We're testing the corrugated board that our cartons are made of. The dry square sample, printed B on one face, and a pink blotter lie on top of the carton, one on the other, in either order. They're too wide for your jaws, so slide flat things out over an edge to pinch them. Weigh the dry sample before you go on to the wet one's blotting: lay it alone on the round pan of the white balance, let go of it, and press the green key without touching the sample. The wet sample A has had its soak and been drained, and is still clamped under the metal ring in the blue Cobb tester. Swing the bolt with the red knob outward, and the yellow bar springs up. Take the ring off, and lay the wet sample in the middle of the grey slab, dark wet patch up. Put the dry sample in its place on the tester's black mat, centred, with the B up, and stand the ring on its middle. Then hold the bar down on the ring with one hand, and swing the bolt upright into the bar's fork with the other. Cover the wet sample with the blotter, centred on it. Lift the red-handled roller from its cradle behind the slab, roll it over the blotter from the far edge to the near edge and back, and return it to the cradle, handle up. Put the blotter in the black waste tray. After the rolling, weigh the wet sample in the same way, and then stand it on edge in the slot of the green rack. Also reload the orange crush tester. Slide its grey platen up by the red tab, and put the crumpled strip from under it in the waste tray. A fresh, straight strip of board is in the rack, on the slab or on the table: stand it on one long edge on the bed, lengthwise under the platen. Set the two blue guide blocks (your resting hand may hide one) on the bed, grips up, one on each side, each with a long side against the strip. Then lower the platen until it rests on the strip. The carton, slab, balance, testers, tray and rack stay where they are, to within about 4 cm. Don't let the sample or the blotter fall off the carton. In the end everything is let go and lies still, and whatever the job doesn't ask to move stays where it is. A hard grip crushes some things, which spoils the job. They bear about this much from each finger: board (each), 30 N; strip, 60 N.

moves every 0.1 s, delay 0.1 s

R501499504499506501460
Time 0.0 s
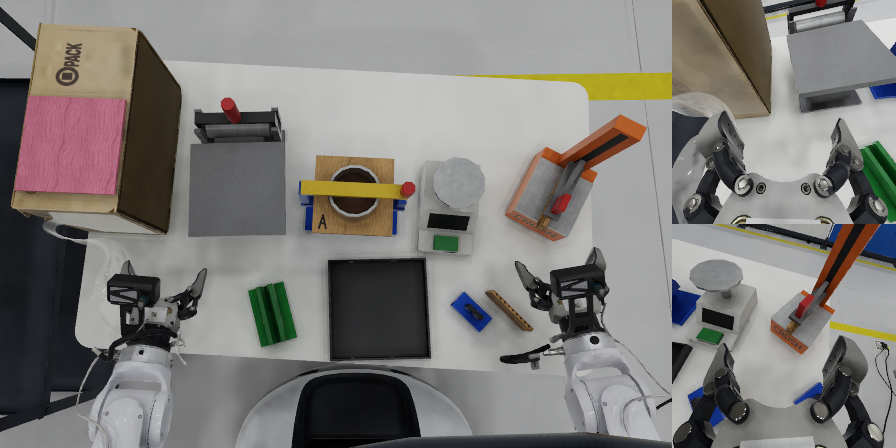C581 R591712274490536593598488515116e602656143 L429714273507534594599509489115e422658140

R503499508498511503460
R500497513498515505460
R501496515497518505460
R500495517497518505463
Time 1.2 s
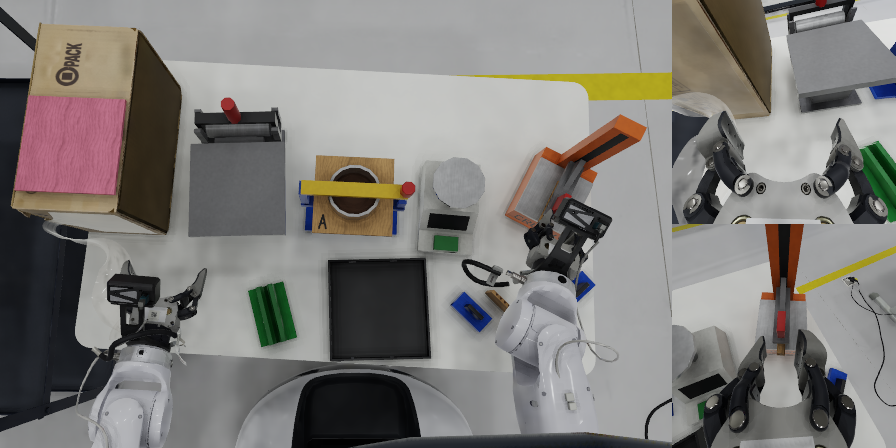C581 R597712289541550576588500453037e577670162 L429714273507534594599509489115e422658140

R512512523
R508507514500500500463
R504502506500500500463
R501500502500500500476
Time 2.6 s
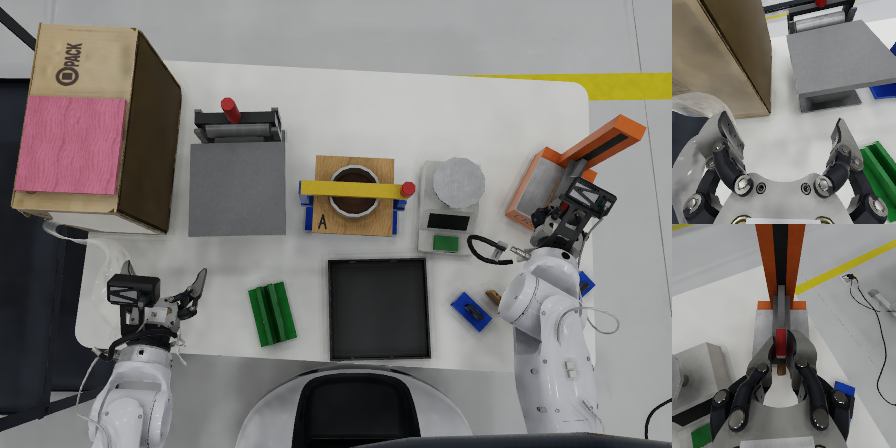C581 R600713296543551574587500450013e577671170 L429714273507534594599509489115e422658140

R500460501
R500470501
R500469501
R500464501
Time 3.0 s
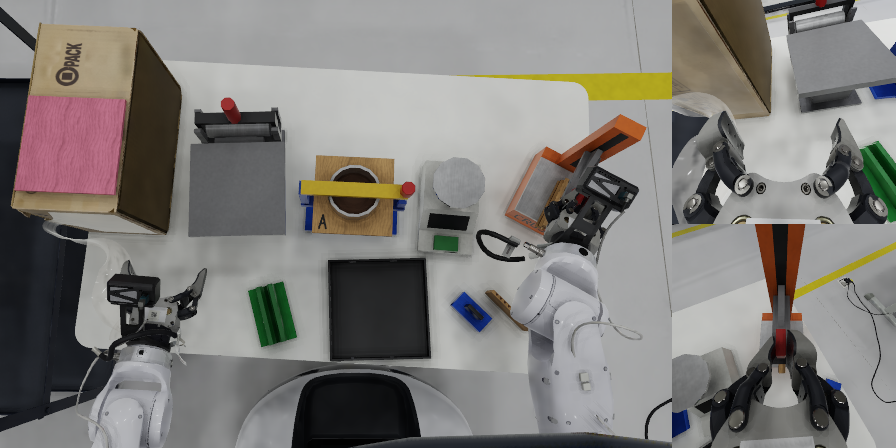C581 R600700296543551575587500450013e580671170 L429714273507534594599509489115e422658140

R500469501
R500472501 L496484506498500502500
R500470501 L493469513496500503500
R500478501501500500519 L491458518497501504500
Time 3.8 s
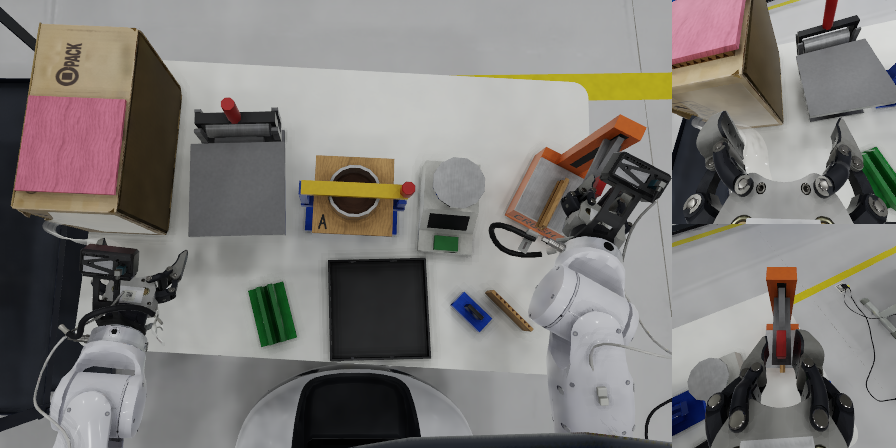C581 R600685296543550575587501450031e583671172 L424697279505543590598514488115e415656144

L491464517497501503500
L489467520496500503500
L487468523496500504500
L488470524496500504500
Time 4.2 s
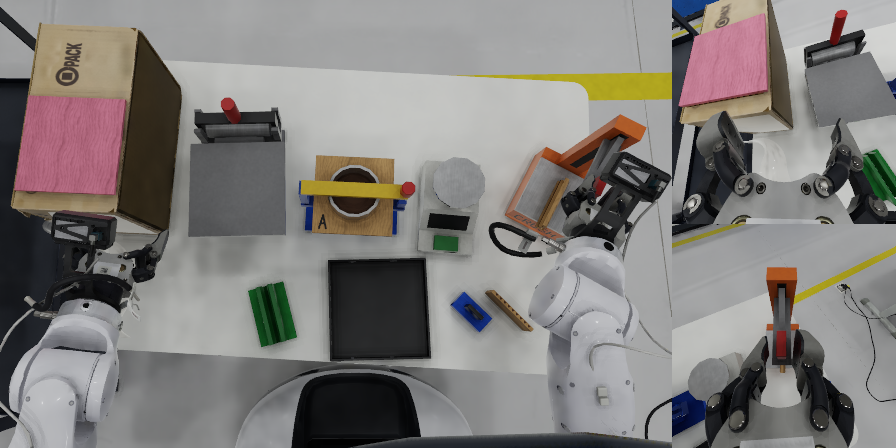C581 R600685296543550575587501450031e583671172 L420685286503549587597518486115e409656153

R495494491 L485475526495500503500
R490488483 L483480528494499503500
R487486479 L482483529493499503500
R487496480500497500500e492498478 L483488530493499502500
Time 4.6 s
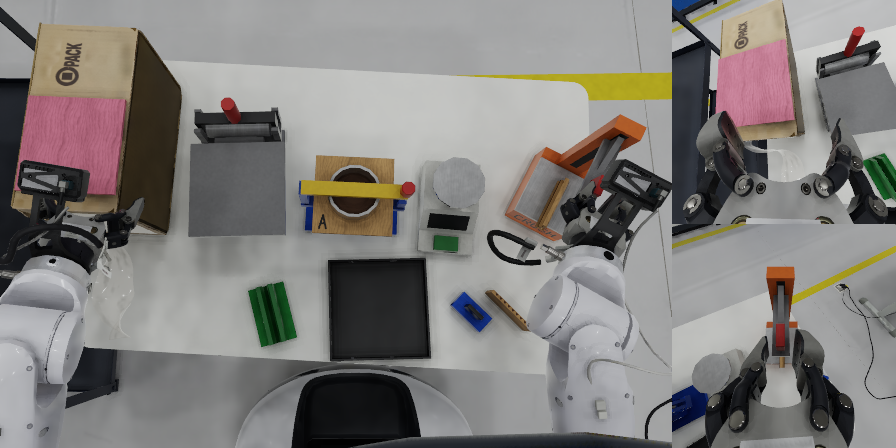C581 R598682292543550575587501450031e582670169 L414676296501556583597520485115e403655167

R487506481501495500500e493496472 L480492531493499502500
R488511481501495501500 L480496531493498502500
R493522486501497500509 L480498531493498502500
R496532493501499499509 L481502531493498501500
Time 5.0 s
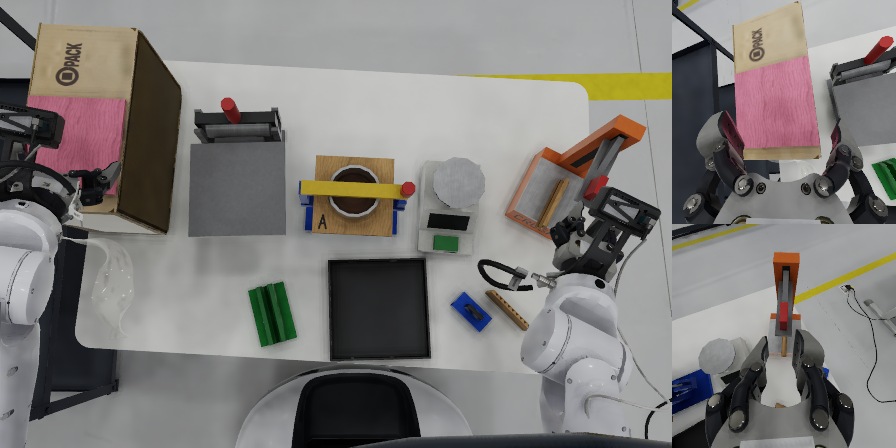C581 R594683285539548579589502455032e581669160 L406673308498564576597521485115e401652184

R497541494500501499506 L480504531492498501500
R498540495 L481505531492498500500
R498539496500501500500 L481505531493498500500
R499538497500501499500 L480506530493498501500
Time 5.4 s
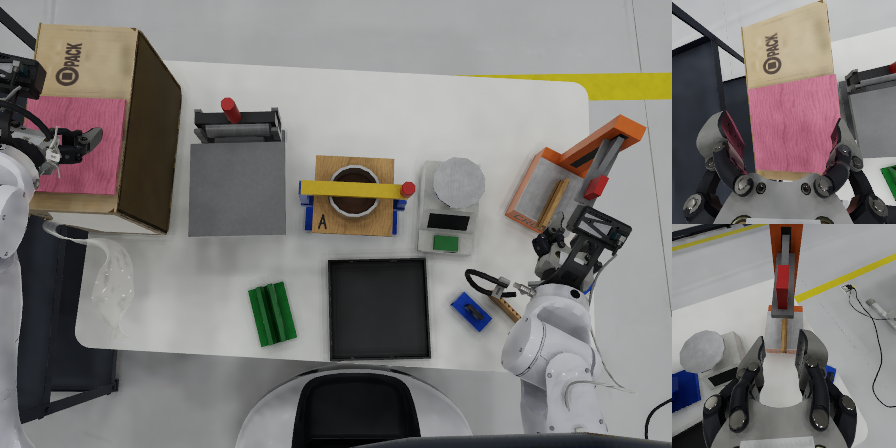C581 R593695284540546579589502454039e579668155 L399674319496571570597521485115e402648199

R499538497500502499500 L480506530492498501500
R499536498 L482505528492497500500
R499530499500501500500 L485504524494498500500
R500523500501501499500 L489504519495499500500
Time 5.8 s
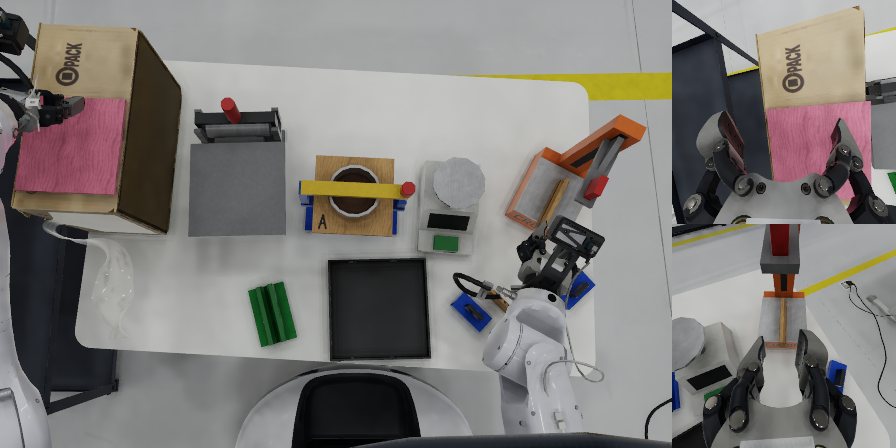C581 R593711283542545579588501452039e575668155 L390675332493578562597520486115e407639216

R500519500 L491504515496499500500
R499515500 L493502513497499500500
R500511500500501500500 L494502510497499500500
R500509501 L495502508
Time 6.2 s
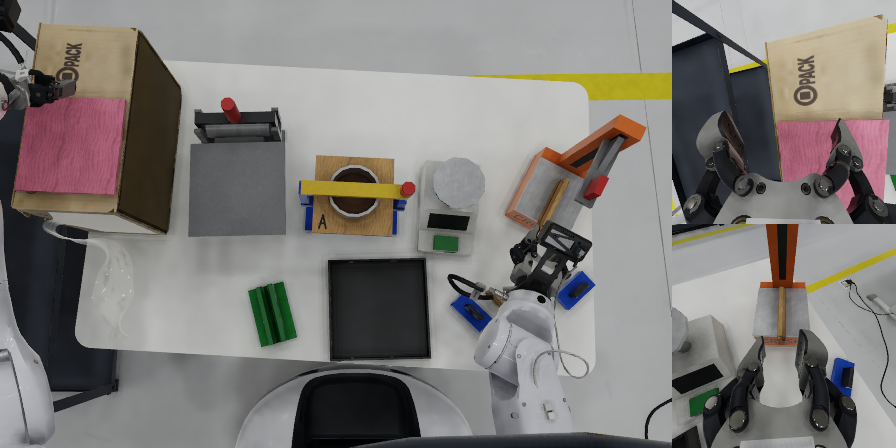C581 R593718282543544579588501452039e573669156 L386677338492581558597520486115e411632225

R500508501 L496502507498499500500
R500506501 L496502506
R499506501501500500500 L498501506498500500500
R499507501 L497502505
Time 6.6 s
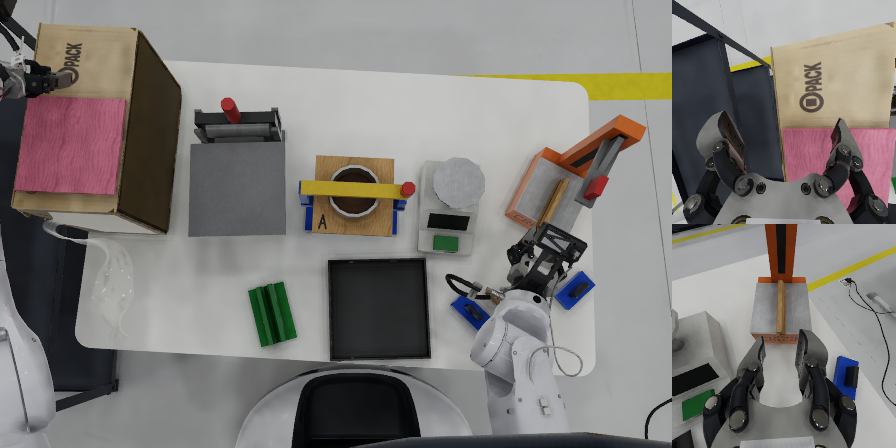C581 R593721282544544579587501451039e572669157 L384677340491583556597519487115e414627230

R500506500 L498501505
L499501502
hold
hold
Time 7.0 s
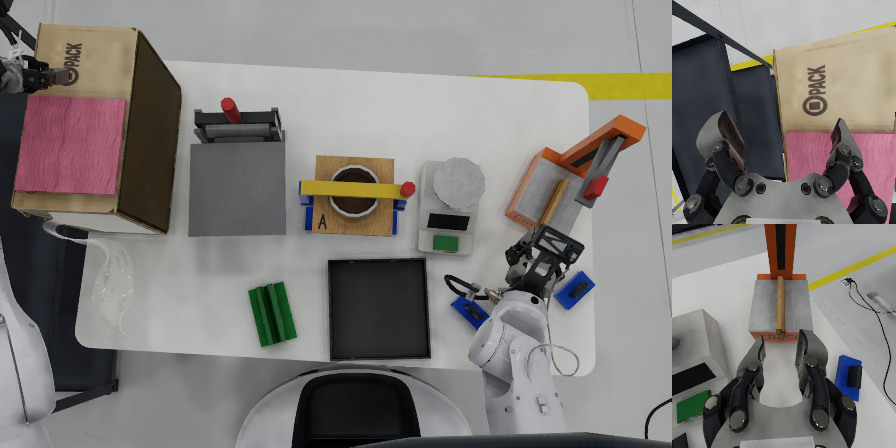C581 R593723282544543579587501451039e571669158 L383677342491583555597519486115e415623233

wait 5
R504503508
R508507516
R512509521
R513509521
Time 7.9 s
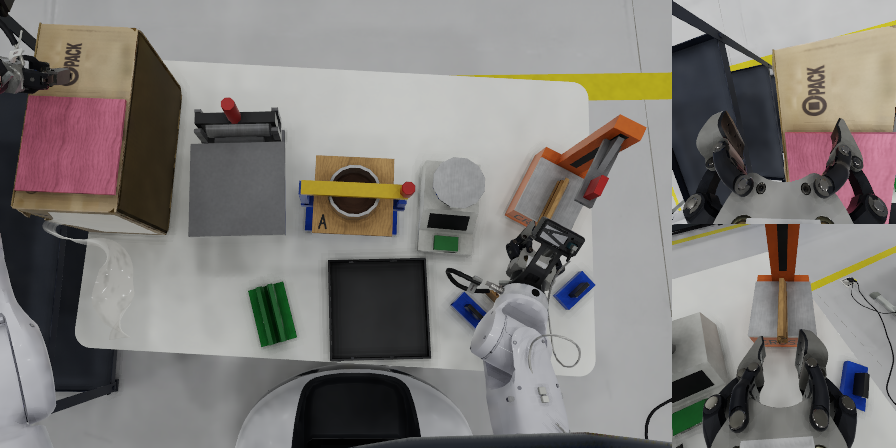C581 R594725286543543579587502451039e571670161 L384677342491583555597519486115e416623233

R508505513500500499460
R504500505500500499460
R501499501500500499473
R501500500500500499487
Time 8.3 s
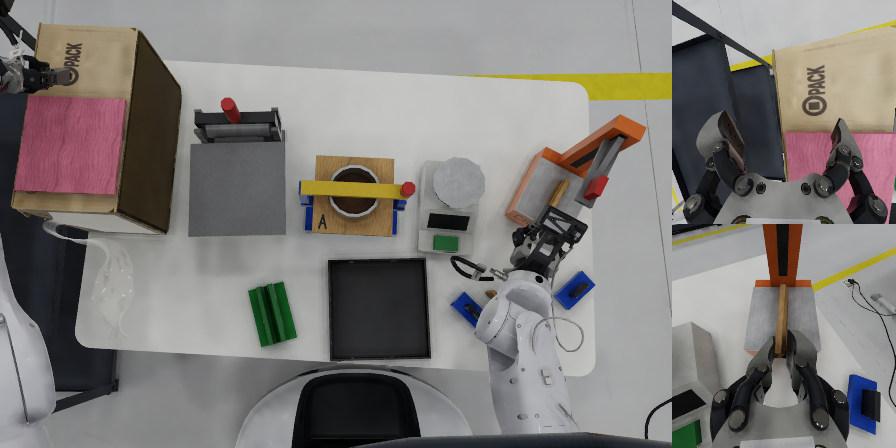C581 R597727290544543579587501451013e572671166 L384677342491583555597519486115e416623233

R501500500500500499487
R501500500500500499487
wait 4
R495490494500499501490 L500505500
R491480489499498502490 L500511499
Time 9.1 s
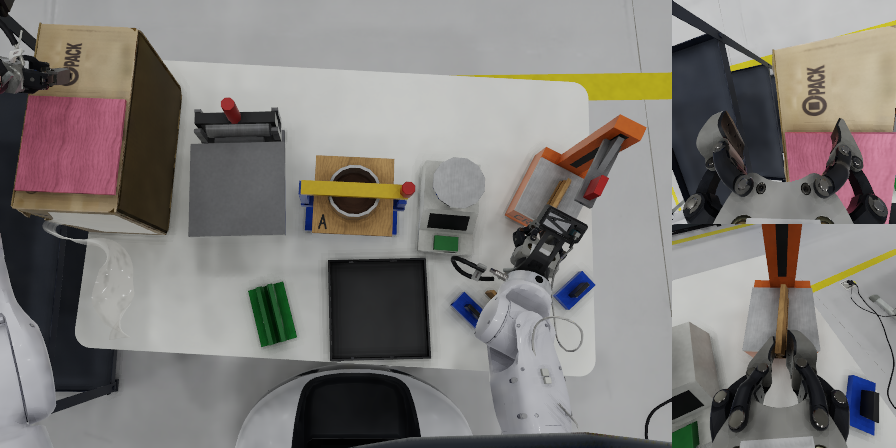C581 R597726290544543579587501451013e573671166 L384678342491583555597519486115e416623233

R483480485497495505490 L500515499499499501500
R478485484495492508490 L500516498
R473488482493489510490 L501514499
R471488481493488512490 L499514499
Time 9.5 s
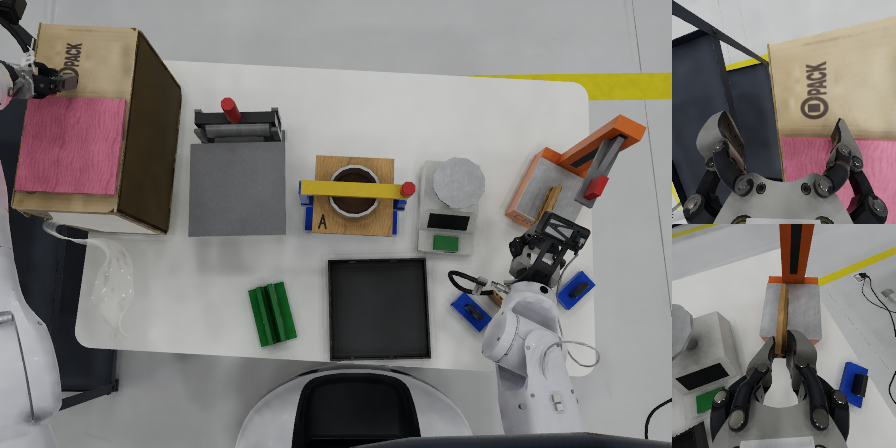C581 R590720285533551579591506458013e575669158 L384683342490583554597520487115e416624233

R470491480493487512490 L499510491
R470494480492487512490 L499504485
R471497480492488512490 L497502480
R471497481493488512490 L496502479
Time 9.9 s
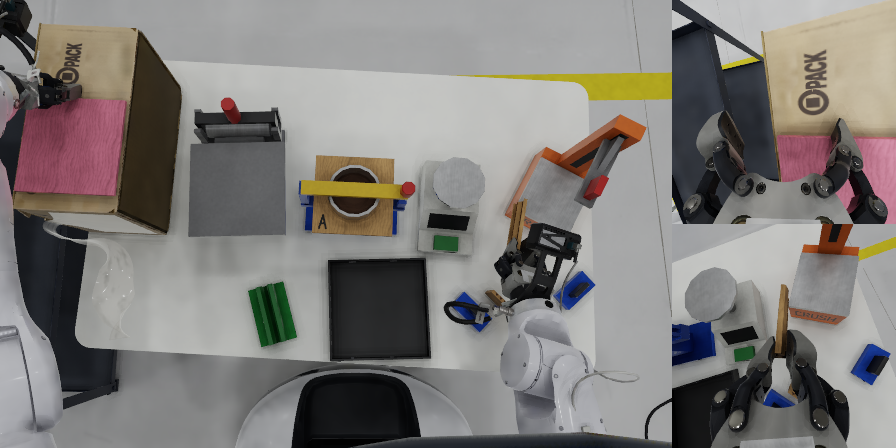C581 R577717277509563577595518474013e581666151 L384685338491583554597520487115e414629229

R471500481492488512490 L496502479
R472501481492488511490 L496502479
R473502482492488511490 L497502479
R472503481492487512490 L497502479
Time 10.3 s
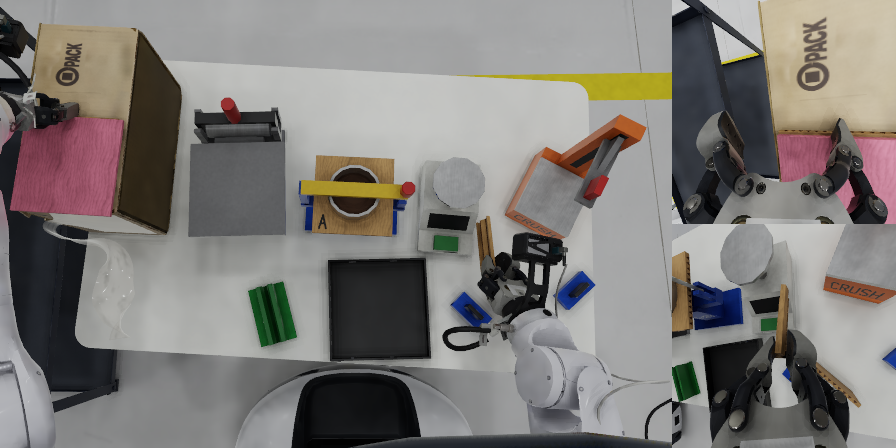C581 R564717269484571568594532488013e584665149 L384685331490583555597520487115e409637220

R472504482493487512490 L497502479
R473504482493488512490 L496502479
R472506481492488512490 L497496487
R472505482492488512490 L498490495
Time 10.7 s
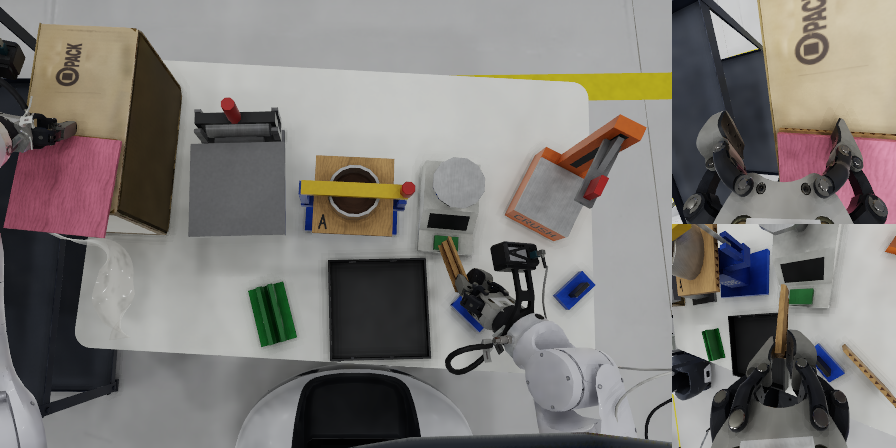C581 R552719261460573555588548500013e587664149 L383685324490583554597520487115e405641213

R472505482492488512490 L499492496
R472505483492488512490 L498495493
R471507483492487511490 L497500489
R471508483493487511490 L498500489
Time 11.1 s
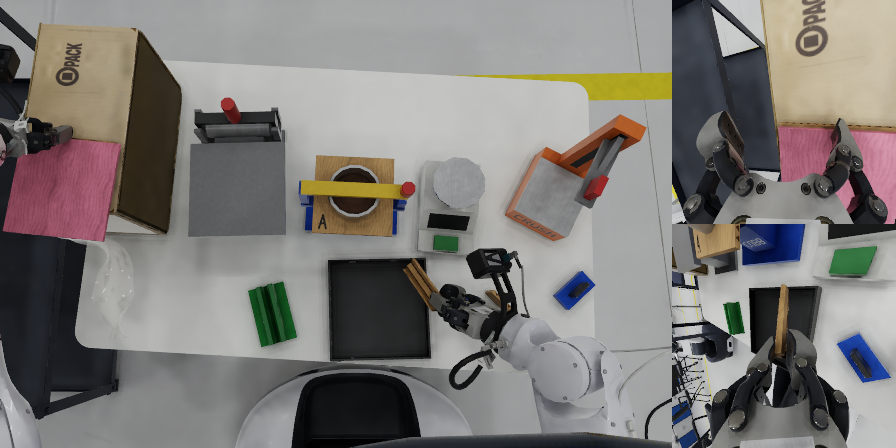C581 R542720254442571540579561507013e588665152 L383683322490584554597520486115e404641211

R478513487495491509490 L498489492
R485519491496494506490 L499477495501501501500
R492524495497497504490 L500472490505504503500e482494481
R495525498 L502475481508507504500e475496465
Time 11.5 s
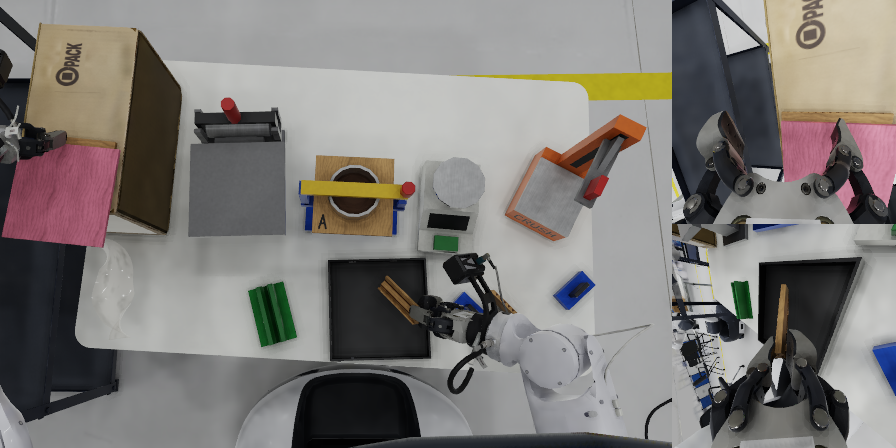C581 R533727248429565525569571512013e588667157 L383678318490583555597521485115e401641206

R498515500499500501522 L501482471509509507460
R498505500500499500522 L503482468510510507460
R499499500500500500519 L502486475508508505460
R499499499 L502491477509508507460
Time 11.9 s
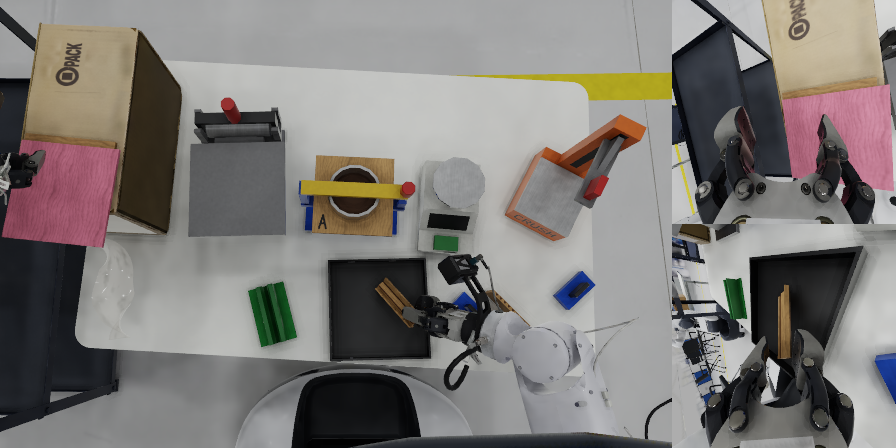C581 R532732248428565524569572512032e588668159 L384670308492574566592531477078e392639189

L503494474511510509460
L503497470511511510470
L502498471511512511486
R510490496501499500500 L502501475510510510500
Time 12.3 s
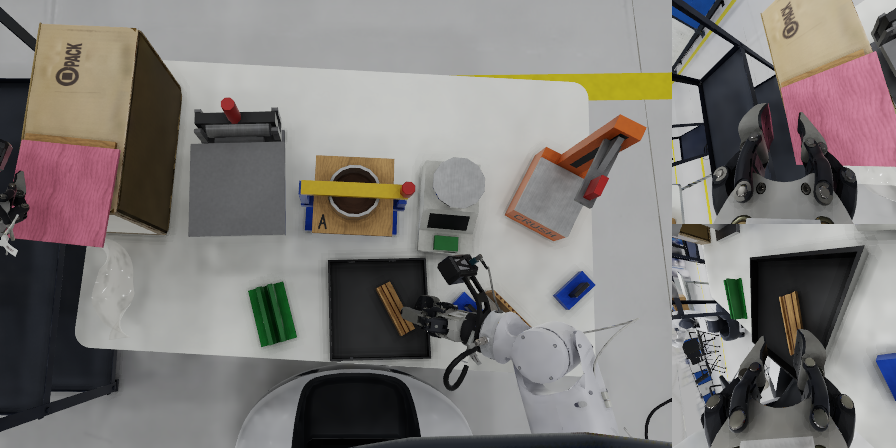C581 R532732248428565524569572512034e588667159 L386668299494562578583546470030e389638171

R521480493 L502503478510509508500
R524480494 L502502483508507506500
R527484496506497498495 L501503482507506506500
R532486498511493497495 L502502483509508507500
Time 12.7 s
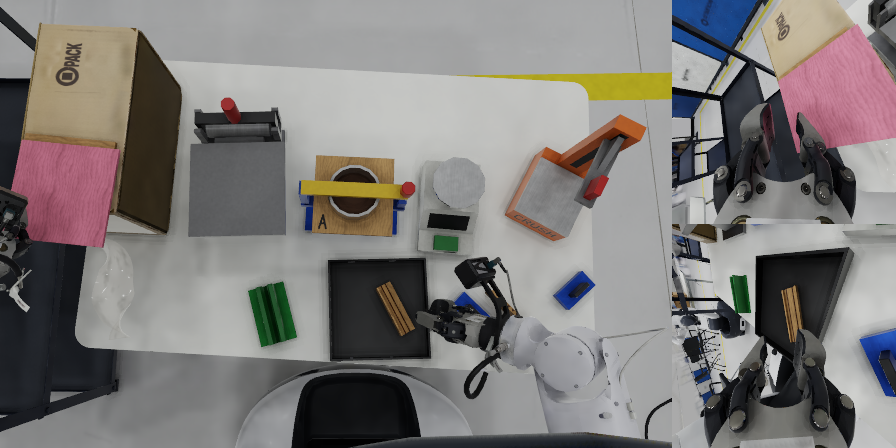C581 R538725246427564524568572515034e592665156 L387669291497551586573560467028e392639156

R531489499510494496500 L501505484507507506500
R532492497512495495500 L500506482508507507500
R534494494515495495500e522484483 L501505480511509510500
R526499494509497496500e516487487 L501506485506505506500
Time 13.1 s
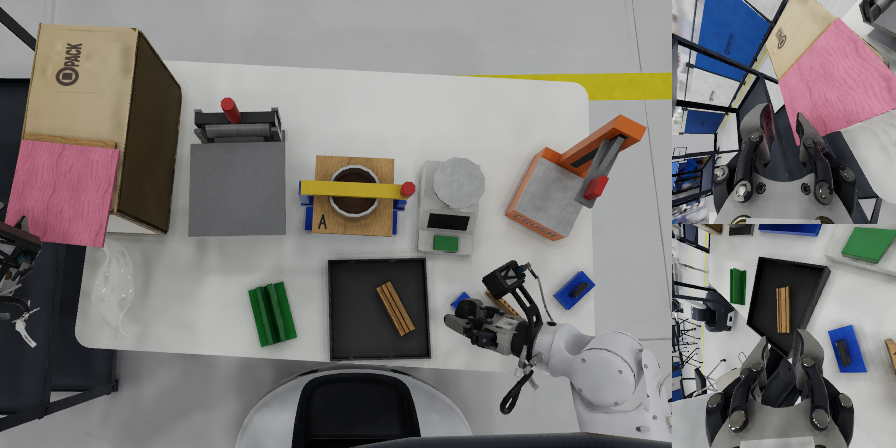C581 R550721246428563529569564533030e599662152 L388670284503539592561572468028e396639147

R525502490510498495500 L500507486506505506500
R529501489516497493500 L502504485510509510500
R535504483517498492500 L501512480510509511500
R533504482517499493500 L502512482511509512500
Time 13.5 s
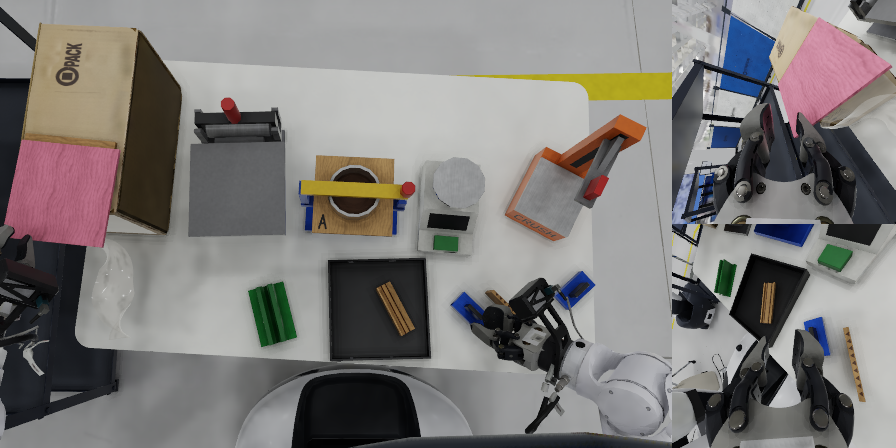C581 R562721243431562539572550548030e603656144 L389671278509528596548583472028e399638140

R532506481516499494500e504481475 L503513485510509512500
R532508481516500493500e507480479 L503514487510508512500
R533510480516499492500 L504513490510508513500
R532511481517499494500 L506514492510507513500
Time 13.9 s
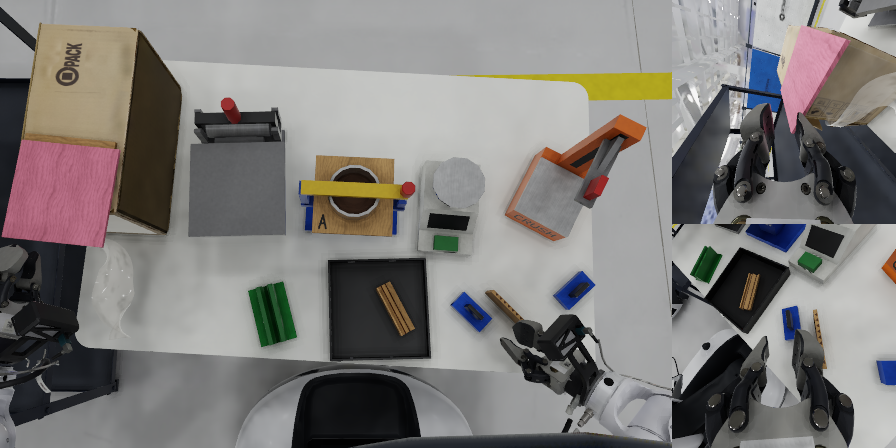C581 R574722238436556553575528560030e604650136 L391675273518515597528594481028e400638138

R531513487516499495500e516487497 L506513497510506512500
R528514490512499495500e528485505 L506512499508505511500
R522514491509498495500 L504510500506504509500
R515514497506498498500 L503507501504503506500
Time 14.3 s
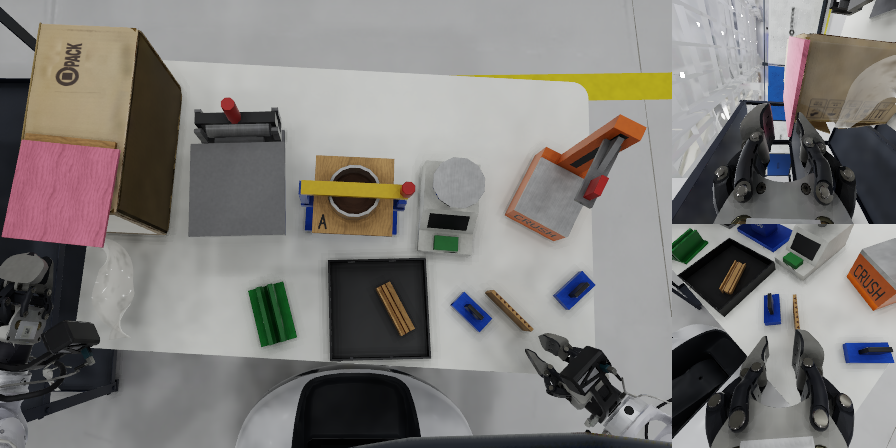C581 R586726234439547564575508565030e608646135 L394680271524506597509599492028e401641141

R510513502503499499500e514501514 L502505502503502504500
R508509507503499499500e514500514 L502502502503501504500
R505507504 L502502502502501503500
R505507504502499499500 L501502502502500502500
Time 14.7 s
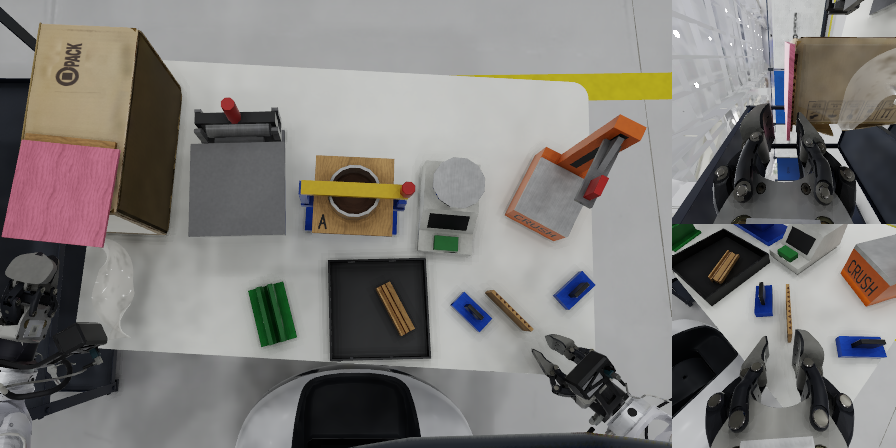C581 R590731234439545565574504567030e612646139 L395682272526504596503600495028e401643143

R505506504 L501501501502501502500
R504505504502499500500 L501501501502501502500
R504505504 L501501501501501503500
R504505504502499499500e507500509 L501501501
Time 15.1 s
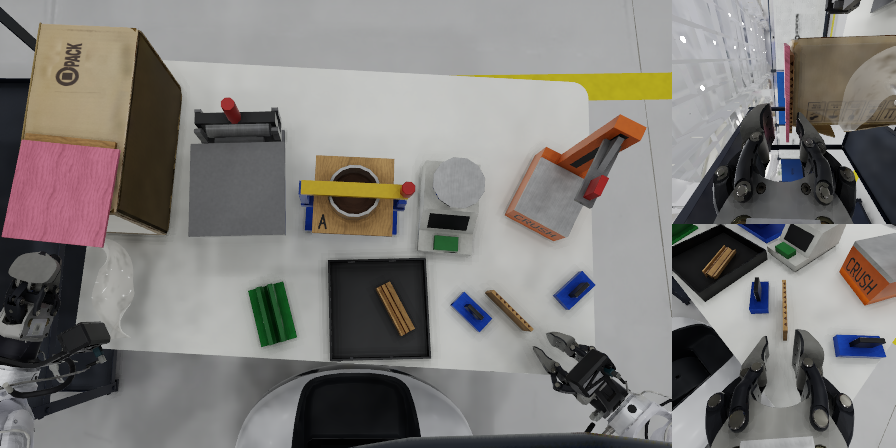C581 R592733235438543566574502568030e613647142 L395683272527502596500600498028e401644144

R503502503e506498506
hold
hold
hold
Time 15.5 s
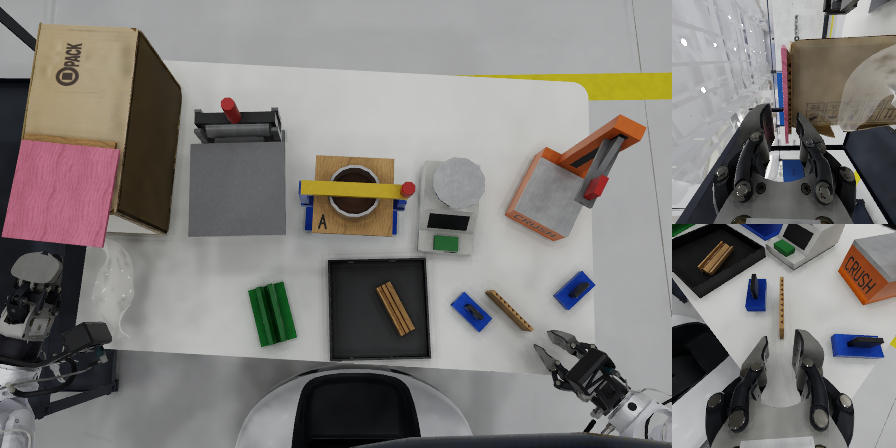C581 R593734236438543566573500568030e615648144 L396683272528503596498600498028e401644144

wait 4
R494504507 L498500507501499500500
R488508514 L496501514
R483510518 L499501519
R483511518500500501500 L503501519501499500500
R490507512500500501470 L504500511501500500477
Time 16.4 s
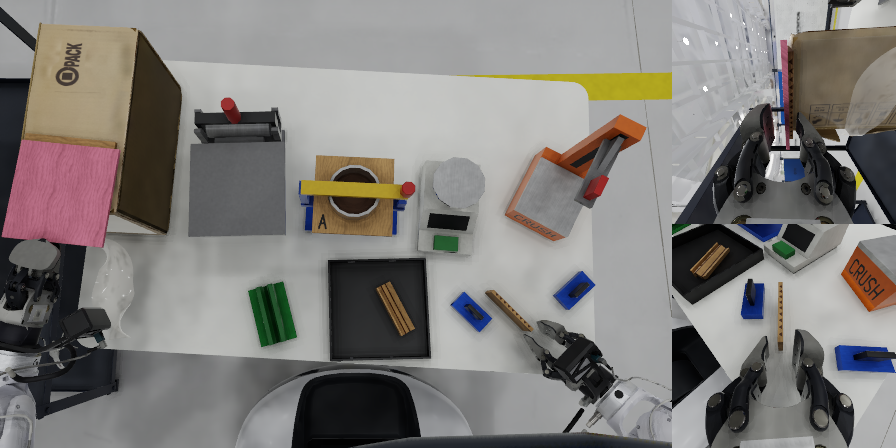C581 R588737241438543566573500568030e613651147 L395683278526501596498600499028e400646148

R496503505500500500470 L502501503500500499477
R499501500499500500482 L500502500499500499487
R499501499499500500493
R499501498499500500493
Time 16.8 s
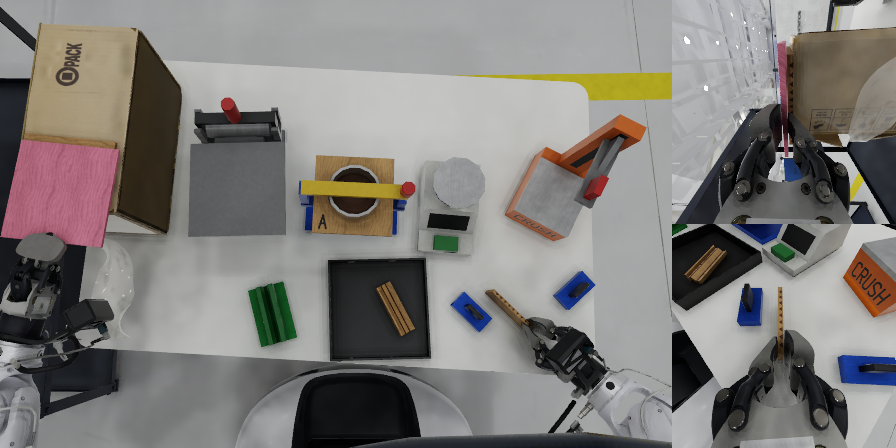C581 R586738244438542566573501568007e612653149 L395683280526501597498600500006e401647150

R500501498500500500493
R500501499
hold
hold
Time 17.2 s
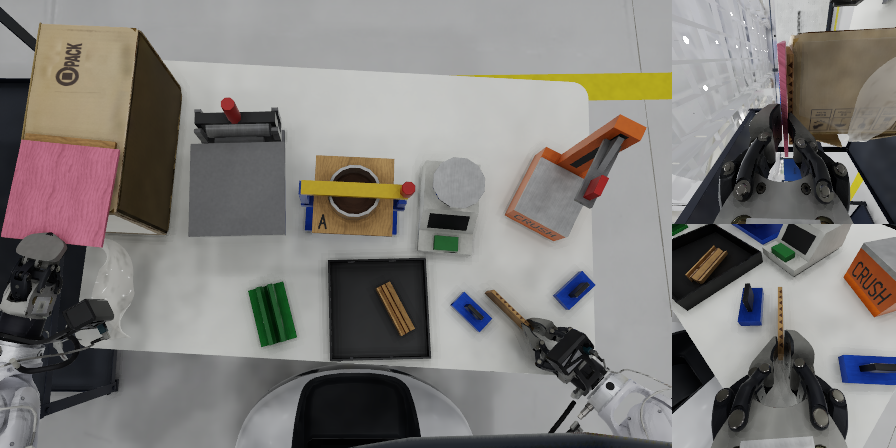C581 R586738243438542566573501568007e612652148 L395683280526501597499600499006e400647150

hold
R500482500 L499489496
R501462500499500500493 L498478492
R507455504498497508493 L498481495
R513460506495494515493e533480516 L499491499
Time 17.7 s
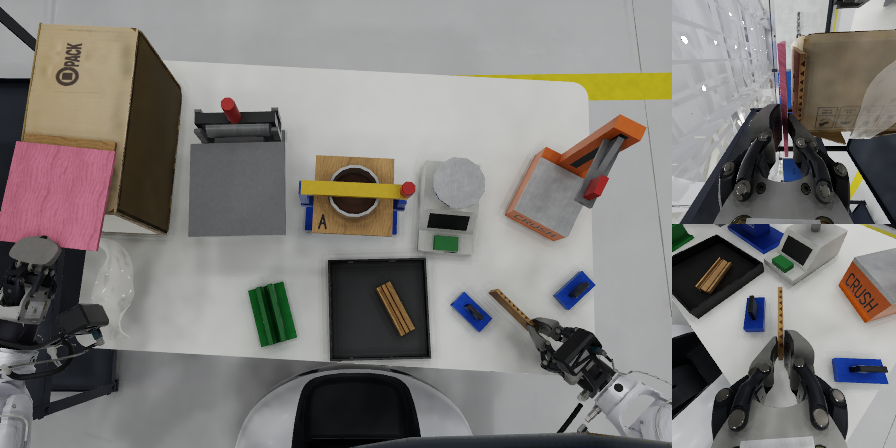C581 R586729243437542565573504568007e614649145 L395679278527502596499600499006e399644147

R513478507497496509493e530483519
R510485513498503505493 L499498500
R506484518496511507493
R505484523498516505493e500495493 L499499500
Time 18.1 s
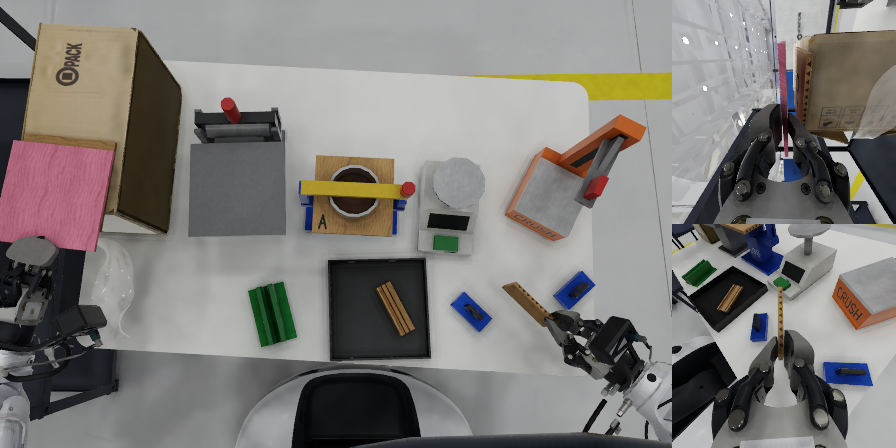C581 R591720247432537563572518567007e621644149 L395678278527502596499600499006e399644147

R502489522499518501493e497496489
R498496517498518499493
R497495518499519499493
R498495519500519498493
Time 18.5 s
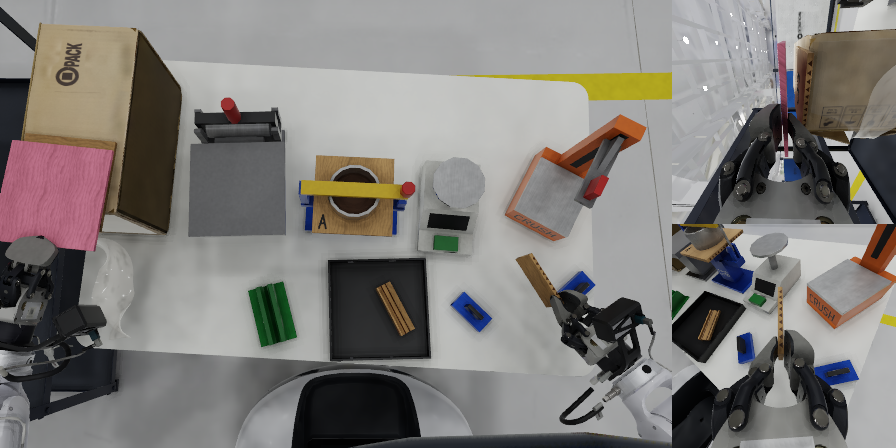C581 R593718256451539578587520545007e617645144 L395678278527501596499600499006e399644147

R497495519500519498493
R497495519500519498493
R496495519500519497493
R495495520500519497493
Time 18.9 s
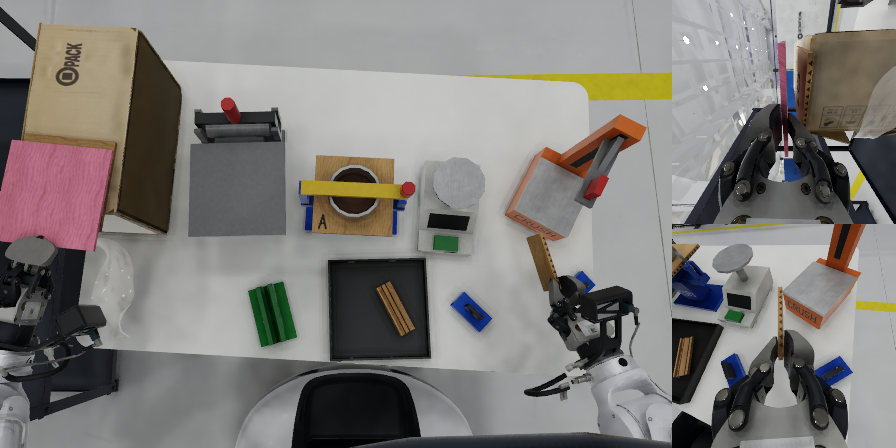C581 R593718263477543588597515518007e608650140 L395677278526501596499600499006e399644147

R494495520501519498493
R494496520501519497493
R494496520500519497493
R494496521500519498493
